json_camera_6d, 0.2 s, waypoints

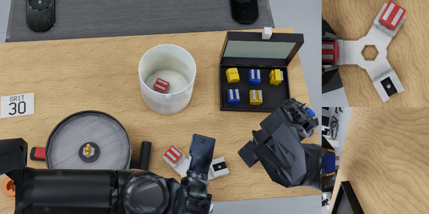R 348 20 903, 59 -9 80, -56 -76 33, 28. L 61 214 845, 4 23 97, 97 21 -9, 40. Camera 895, 0 -39 -92
{"right": {"position": [0.348, 0.020, 0.903], "rotation": [-0.581, 0.647, 0.494, -0.563, -0.757, 0.331], "gripper": 0.028}, "left": {"position": [0.061, 0.214, 0.845], "rotation": [0.225, -0.950, 0.216, 0.974, 0.210, -0.089], "gripper": 0.040}}

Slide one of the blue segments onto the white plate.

{"right": {"position": [0.344, 0.015, 0.881], "rotation": [-0.583, 0.645, 0.494, -0.567, -0.759, 0.321], "gripper": 0.000}, "left": {"position": [0.061, 0.214, 0.845], "rotation": [0.226, -0.950, 0.216, 0.973, 0.211, -0.091], "gripper": 0.001}}
